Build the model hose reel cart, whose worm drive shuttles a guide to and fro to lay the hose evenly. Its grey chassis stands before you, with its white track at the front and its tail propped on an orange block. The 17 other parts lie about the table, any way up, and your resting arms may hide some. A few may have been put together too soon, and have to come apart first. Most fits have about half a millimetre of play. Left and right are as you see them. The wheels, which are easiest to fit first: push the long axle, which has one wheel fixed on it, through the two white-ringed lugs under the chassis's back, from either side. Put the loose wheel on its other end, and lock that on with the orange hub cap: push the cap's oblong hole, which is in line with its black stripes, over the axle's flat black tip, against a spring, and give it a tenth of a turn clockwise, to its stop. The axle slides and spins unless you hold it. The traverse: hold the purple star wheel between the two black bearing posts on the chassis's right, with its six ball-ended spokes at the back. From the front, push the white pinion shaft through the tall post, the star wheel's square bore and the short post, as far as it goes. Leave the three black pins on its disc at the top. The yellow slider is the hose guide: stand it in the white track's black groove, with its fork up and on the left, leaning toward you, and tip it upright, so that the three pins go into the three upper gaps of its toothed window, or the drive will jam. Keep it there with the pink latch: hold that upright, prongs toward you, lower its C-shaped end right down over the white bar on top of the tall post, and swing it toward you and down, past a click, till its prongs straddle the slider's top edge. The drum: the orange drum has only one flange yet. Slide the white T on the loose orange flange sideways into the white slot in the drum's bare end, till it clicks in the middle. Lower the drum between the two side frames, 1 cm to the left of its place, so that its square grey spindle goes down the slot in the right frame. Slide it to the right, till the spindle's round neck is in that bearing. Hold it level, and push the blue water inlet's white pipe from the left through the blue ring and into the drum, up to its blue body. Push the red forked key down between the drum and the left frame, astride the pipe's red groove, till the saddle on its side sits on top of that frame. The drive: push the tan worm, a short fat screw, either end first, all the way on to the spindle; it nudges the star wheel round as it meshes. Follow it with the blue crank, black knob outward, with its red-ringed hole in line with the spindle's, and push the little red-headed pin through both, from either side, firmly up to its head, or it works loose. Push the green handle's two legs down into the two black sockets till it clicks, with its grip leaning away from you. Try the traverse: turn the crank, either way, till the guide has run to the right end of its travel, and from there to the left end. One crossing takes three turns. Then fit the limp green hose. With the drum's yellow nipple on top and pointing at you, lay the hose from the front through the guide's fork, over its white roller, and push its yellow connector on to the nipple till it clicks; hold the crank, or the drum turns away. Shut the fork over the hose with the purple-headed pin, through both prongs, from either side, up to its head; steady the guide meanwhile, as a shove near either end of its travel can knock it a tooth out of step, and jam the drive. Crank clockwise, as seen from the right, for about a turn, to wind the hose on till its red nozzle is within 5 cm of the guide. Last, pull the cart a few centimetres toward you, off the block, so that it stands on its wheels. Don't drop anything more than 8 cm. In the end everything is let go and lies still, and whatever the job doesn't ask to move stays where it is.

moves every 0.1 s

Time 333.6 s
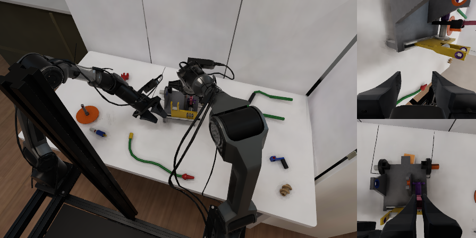C555 R514653395508587549599501483009 L483673375572566480566425490052

hold
R501501499
R501501500
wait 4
L491486499506505500495
L482471498513511499495
L474462497518515500495
L470460497520516500500
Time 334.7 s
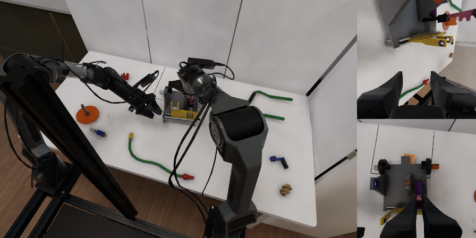C555 R514653395508587549599501483009 L480666375571567481563426477047

L476468502520516501500
L482475508520516501500
L495483518520517501500
L505486527520518499500
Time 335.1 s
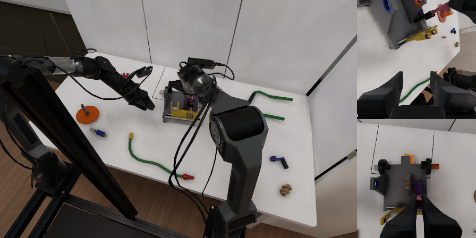C555 R514653395508587549599501483009 L474657377568572483556435449046

L510490533520518499495
L511495535519518500495
L510497535519518501500
L510497535519518501500
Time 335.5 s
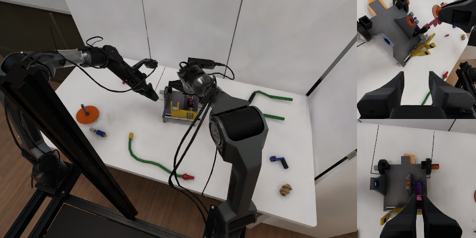C555 R514653395508587549599501483009 L477656387565574483544445429041

L509497536519518501500
L508498536519517501500
L506499536520517502500
L505500537520517502500
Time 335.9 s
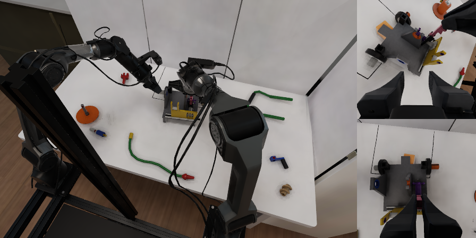C555 R514653395508587549599501483009 L480656400561578486527463411041

L504501537520517503500
L503501537519517503500
L501502537519517504495
L500502538519517504495
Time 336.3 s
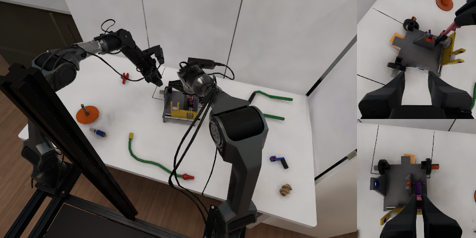C555 R514653395508587549599501483009 L481657410557581490511480403039

L499503538519516505500
L498504536519515505500
L498502526514510504500
L502507513508508503490
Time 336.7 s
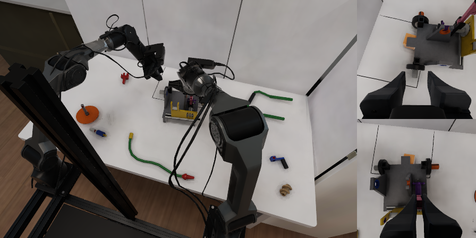C555 R514653395508587549599501483009 L481660421552585496494499400037

L505510505503505502490
L507512502501504501494
L508511501501504500500
L508508500501504500500
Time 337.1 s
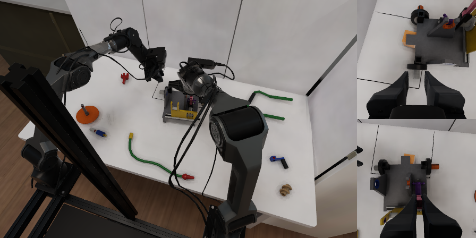C555 R514653395508587549599501483009 L482665422550586494489499401027

L509505499501503500500
L509504499501503499500
L509503499501503499500
L509504499501503499500
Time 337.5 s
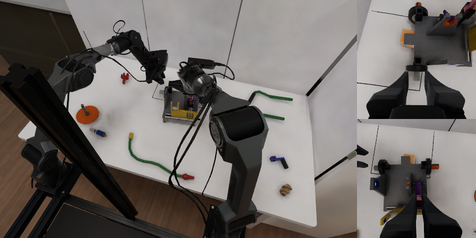C555 R514653395508587549598501483009 L483668422549587492486499401027

L508501499
L508498499
L507496499
L506495500
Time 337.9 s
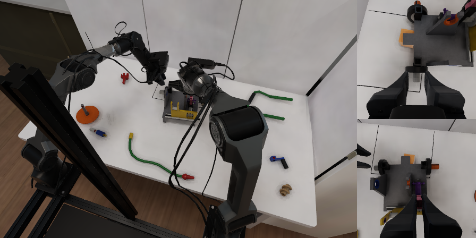C555 R514653395508587549598501483009 L483670422549587491485498401027

L506495500
L506495500
L505496499
L503498499
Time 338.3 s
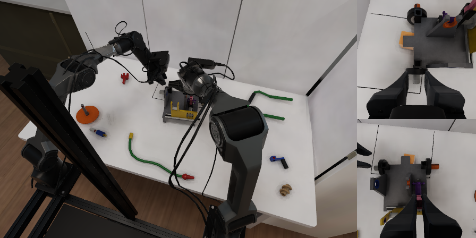C555 R514653395508587549598501483009 L484669421550586491484499401027

L502498500
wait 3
L504506500
L507512498
L509515498
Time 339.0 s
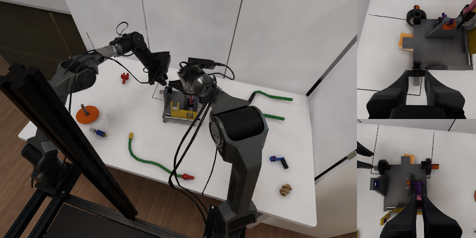C555 R514653395508587549598501483009 L486669421550586491484500401027

L508517498
L506517498
L505516498
L505514498
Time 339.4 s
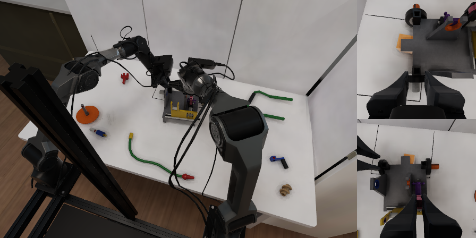C555 R514653395508587549598501483009 L488673420550586492484500401027

L504514499
L504513499
L504513499
L503511500
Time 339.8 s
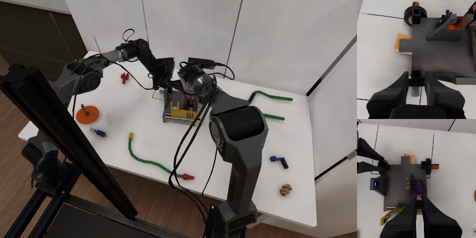C555 R514653395508587549598501483009 L490676420550586491484499401027

L502508500
L501505500
L500503501
L500503501
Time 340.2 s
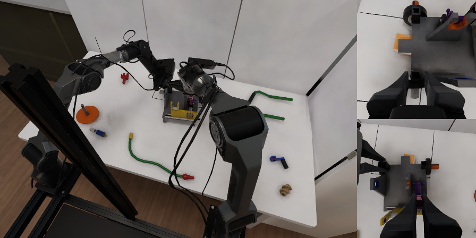C555 R514653395508587549598501482009 L490677420550586491484499401027

L500503501501499500474
L500503501501499500474
L500503499500500500483
L500503499500500501483
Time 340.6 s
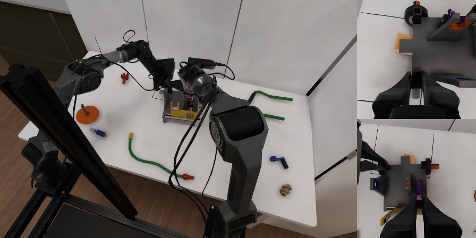C555 R514653395508587549598501482009 L490677420550586492484500401018

L500503499500500501483
L500503499
L500502500
L500502499
L500502499
L500502499
L500502500
L500502500
hold
R500501500500500500509
R501501500
R499500496
R497499493501499500500
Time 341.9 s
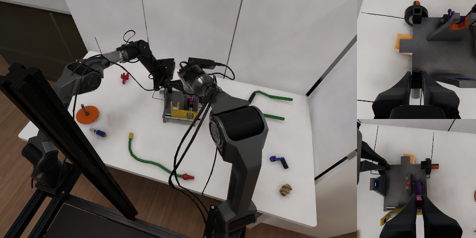C555 R514653395508587549598501482010 L490677420550586492484500401018

R496501487
R495502482
R495504476
R494507471
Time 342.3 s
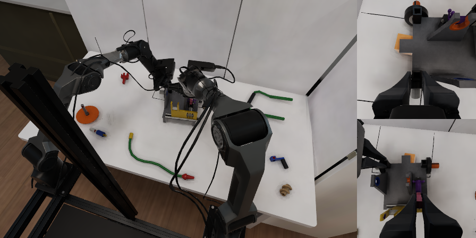C555 R513654391507586551599502484010 L490677420550586492484500401018

R494511470
R495512473
R495513477
R495514480
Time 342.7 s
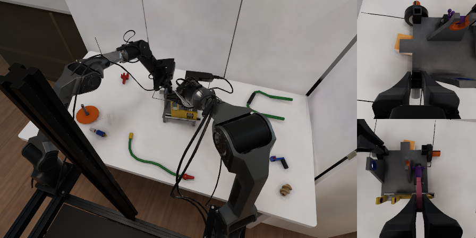C555 R512659383507587549599501484010 L490677420550586492484500401018

R496513484500501500500
R497512487
R497510490
R498511491
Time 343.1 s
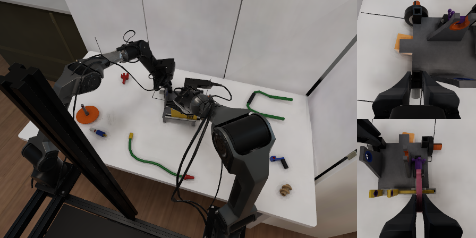C555 R511663381508586550599500484010 L490677420550586492484500401018

R498510492
R498510493
R498508493
R498508494
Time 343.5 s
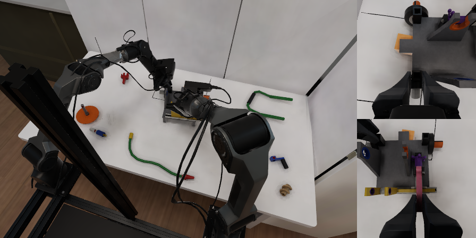C555 R511665380508586550599501484010 L490677420550586492484500401018

R498509494
R498508494
R498508495
R499508495
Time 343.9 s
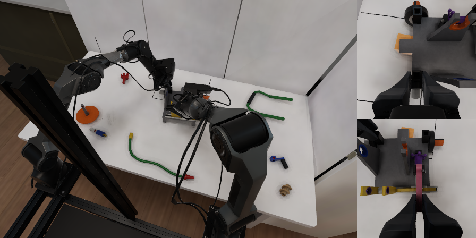C555 R511667380508586550599501484010 L490677420550586492484500401018

R498507495
R498505496
R499503496
R499502496
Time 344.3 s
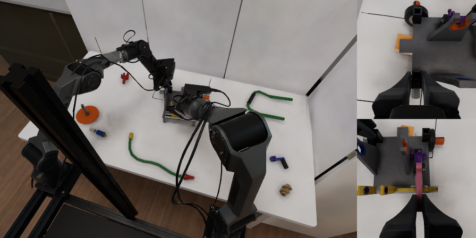C555 R511668379508586550599501484010 L490677420550586492484500401018

R499502496
R499502496
R499502496
R499502496
R499502496
R499502496
R500501499500500500490
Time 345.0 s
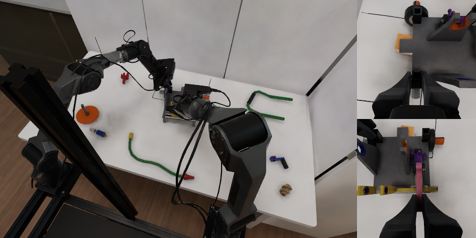C555 R511668379508586550599501483010 L490677420550586492484500401018

R501499501
R501499501500500500509
R501500500500500500509
R501500500500501500507
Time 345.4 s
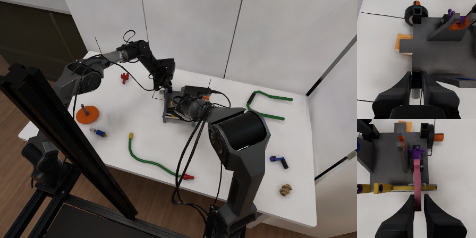C555 R512671378509587548599499483017 L490677420550586492484500401018

R499494504
R497489506504500502500
R497489506504500501500
R497489506503500501511 L500501499500501500514
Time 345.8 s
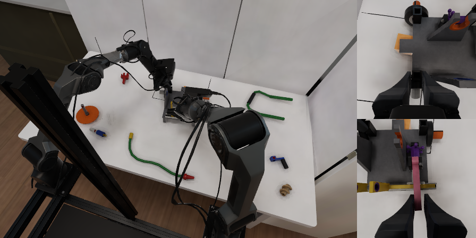C555 R512671378510587547598499482019 L490677420550586492484500401019

R497490506503499501511 L500501499500501500512
R497491505503499501505 L500502500500500500510
R498494503 L498498501
R499497502 L497494504
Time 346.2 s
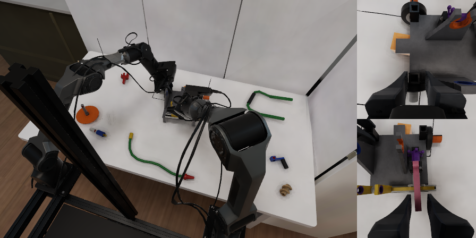C555 R512669379509587549598500482027 L491679419549587491484499401029

R499499501 L498494504
L498494504
L498494503
R497487493 L490482504
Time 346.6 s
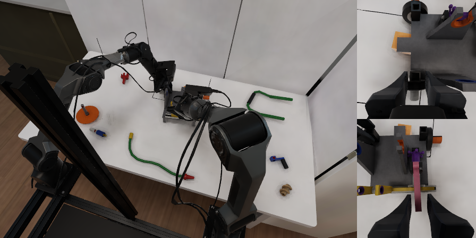C555 R512669379509586550598500482027 L490678420549587492484500401029

R496474485 L483470505
R505471481499501500500 L475467502500500501500
R512475480497502500500 L469470498499500503500
R526490486495504501508 L463484491499499507500
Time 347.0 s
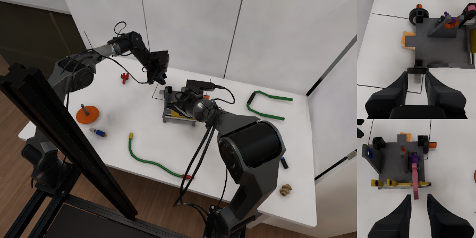C555 R513658375509586551598501481029 L483667422550587494486501401029

R537503491493505501508 L460495487499499511500
R545511494492506501505 L458503484499498513500
R545514495492506502507 L457505484500498513500
R544513496493505502506 L457505485500497513500
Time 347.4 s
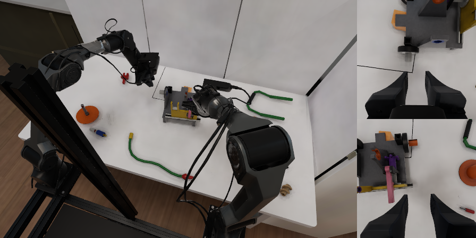C555 R528660374512589544597500474039 L469666416538592494487499401029

R543513497494505502500 L457504486500497512500
R528510498496503502500 L470503492501497508500
R528511498496503502507 L470503492501497508500
R531512499495504503507 L467503491501497510500
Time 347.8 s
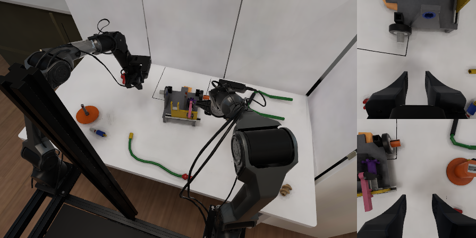C555 R540661374512591540595500469045 L458667413529596495489499401029

R539514499494505503500 L461503489501497511500
R528510500496504502500 L471503492501498509500
R528510500496504502506 L469503492501497509500
R532510500495504502506 L466503491501497510500
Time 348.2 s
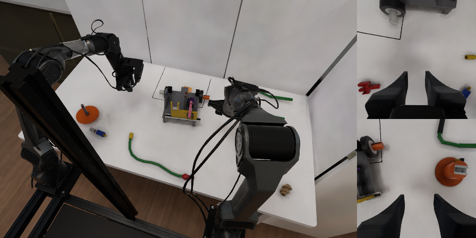C555 R549663374513592536594501465050 L449667410520598497491499400029

R540512500494505503500 L460503488501497511500
R529510498495504502500 L470503492500497508500
R529510498495504503507 L469503492500497509500
R532510499495504503507 L466503490501497510500
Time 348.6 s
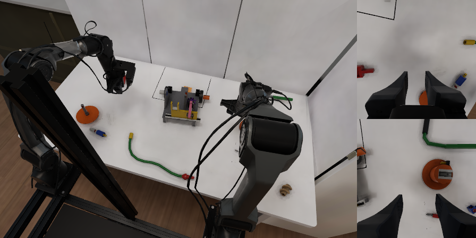C555 R562665374513594531592501460057 L437666406509600498494499400029

R540512499494505503500 L459503487501497512500
R528510498495504502500 L470503491500498509500
R523513499496504502500 L468503491501497509500
R522516500496503503500 L464503489501497510500
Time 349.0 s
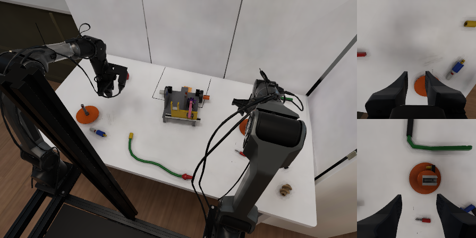C555 R573668374513595527590500456059 L426667403499600499496499400029

R526519501496504503500 L458503486501497512500
R519524502497503502500 L456502487501497513500
R511529504498502502500 L455502488501497513500
R505531506 L455502487501497513500
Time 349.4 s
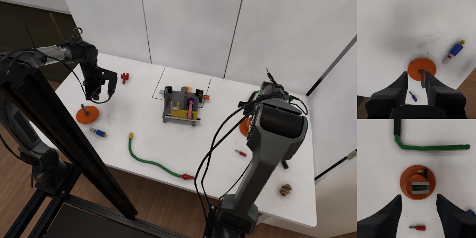C555 R578675375512597523588500453059 L413666398487599500499500400029

R503522506 L459507488500497511500
R502512504 L465511490500498509500
R501506502 L472512493501498508500
R501504502 L481509496501499505500
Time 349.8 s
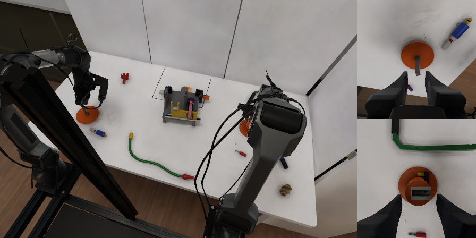C555 R579678376512597523588500453059 L402669395477597499502500400029

R500504501 L488510498501499503500
R500504501 L493512500
R500504501 L495514500
R500503500 L495514500
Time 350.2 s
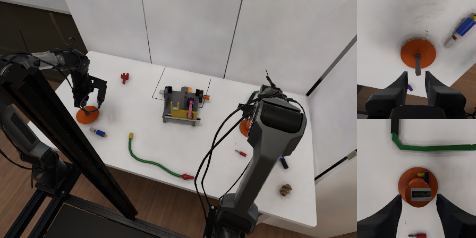C555 R579679376512597523588500453059 L400671395477597501502502400029

L495514499
L495514498
L496514498
L496514498
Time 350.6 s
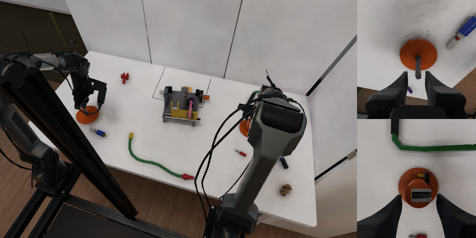C555 R579679376512597523588501453059 L399674395477597501502502400029

L496512498
L497509498
L497507498
L498506498
